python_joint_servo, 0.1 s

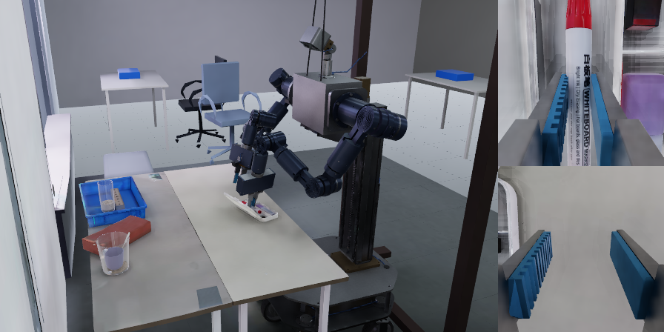R joints 134 -95 22 105 28 -113 -115, 342 -140 79, 28 8 -96, 28 -96 0, 36. L joints -107 -112 155 -89 -8 102 5, 335 14 30, 7 -24 -97, -97 -26 -1, 13. Camera 949 1677 855, -32 -88 -34, -94 34 0
right.servo_j([2.344, -1.653, 0.383, 1.830, 0.493, -1.966, -2.013])
right.gripper.move(0.036)
left.servo_j([-1.869, -1.963, 2.707, -1.559, -0.136, 1.779, 0.084])
left.gripper.move(0.013)

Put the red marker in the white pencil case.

right.servo_j([2.346, -1.660, 0.381, 1.827, 0.497, -1.967, -2.015])
right.gripper.move(0.035)
left.servo_j([-1.857, -1.956, 2.705, -1.548, -0.130, 1.753, 0.094])
left.gripper.move(0.000)
